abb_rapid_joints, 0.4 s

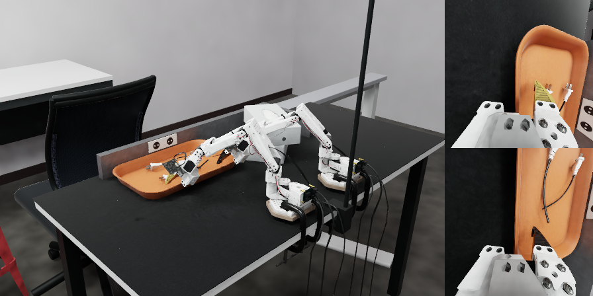R joints -34 43 -17 30 -26, 285 75 22, 46 32 -83, 87 1 49, 28. L joints -32 34 -3 26 -23, 283 278 23, 46 28 -84, 87 2 48, 28. Camera -653 949 636, 67 -62 -40, -68 -73 0
T_ROB_R: MoveAbsJ [-33.7,42.7,-16.6,29.6,-26.0], vmax, fine, tool0;
T_ROB_R: g_MoveTo 27.9;
T_ROB_L: MoveAbsJ [-32.0,34.3,-2.8,25.9,-23.0], vmax, fine, tool0;
T_ROB_L: g_MoveTo 27.6;

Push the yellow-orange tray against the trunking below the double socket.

T_ROB_R: MoveAbsJ [-35.2,28.8,0.7,26.2,-26.1], vmax, fine, tool0;
T_ROB_R: g_MoveTo 44.2;
T_ROB_L: MoveAbsJ [-33.3,21.9,11.3,24.2,-22.7], vmax, fine, tool0;
T_ROB_L: g_MoveTo 43.3;
